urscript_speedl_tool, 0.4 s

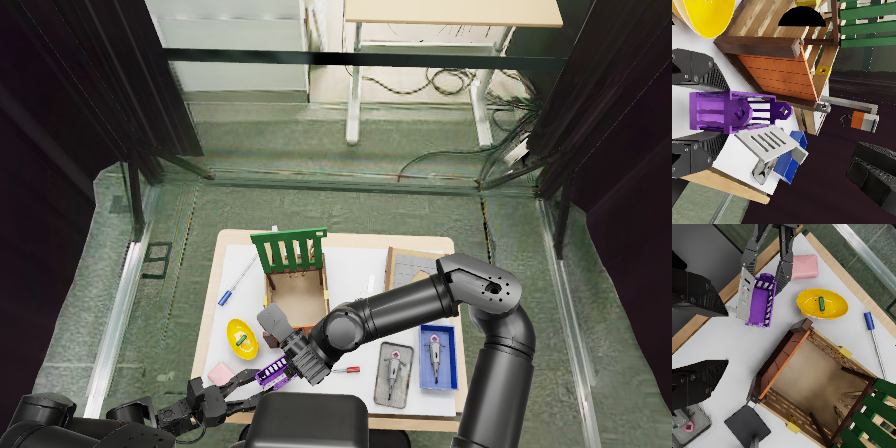R -78 1045 191, -12 98 13, 74 0 68, 51. L -190 1203 159, 81 39 43, 53 -20 -82, 45. Camera 1292, 0 88 47, 100 0 0

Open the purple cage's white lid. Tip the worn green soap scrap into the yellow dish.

speedl(in_tool([0.000, 0.000, 0.000, 0.00, 0.00, 0.00]), a=5) # right
rq_move(131) # right
speedl(in_tool([-0.018, 0.076, 0.104, 0.01, -0.19, 0.40]), a=5) # left
rq_move(176) # left
